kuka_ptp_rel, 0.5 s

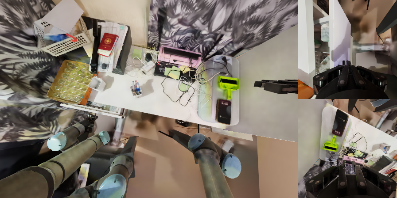R joints 46 -126 111 -95 -70 -41, 378 -362 426, 47 2 -88, -2 100 1, 28. L joints 110 -61 146 -193 -104 -52, 365 507 -55, 35 -13 -93, -87 32 -38, 0. Camera 320 119 720, 18 -10 -98, -15 -99 7

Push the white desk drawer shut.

L: PTP_REL {A1 -3.01, A2 0.61, A3 -2.38, A4 1.12, A5 0.97, A6 -2.94}
L: GRIP(0.2)
